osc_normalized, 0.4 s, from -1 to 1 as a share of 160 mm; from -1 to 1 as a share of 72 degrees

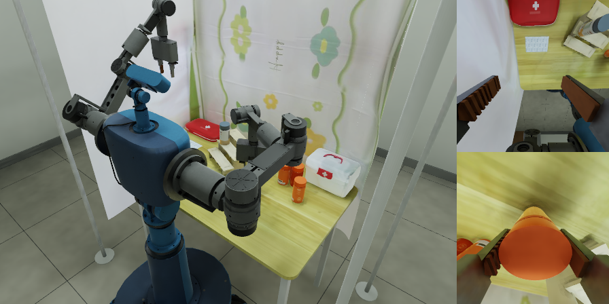R 404 -137 94, 0 0 -100, -42 91 0, 49. L 415 376 417, 1 1 -100, -2 -100 -1, 68. Camera -492 -752 940, 63 53 -56, 64 -77 0

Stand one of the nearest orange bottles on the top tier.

[0.000, 0.000, 0.000, 0.000, 0.000, 0.000, -1.00, 0.012, -0.185, -0.163, 0.026, 0.023, -0.037, 1.00]
